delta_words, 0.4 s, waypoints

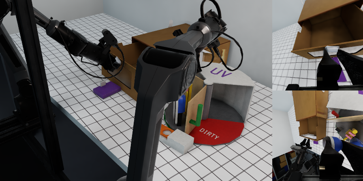R 134 404 821, -25 75 61, 42 66 -63, 34. L -86 502 1011, 52 61 60, 54 31 -78, 32. Camera 626, 0 53 85, 100 0 0

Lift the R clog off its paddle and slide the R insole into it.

R right 12 up 19 near 25 tipaway 1 cw 13 tipleft 16 close 34 L right 1 up 1 tipaway 0 open 15
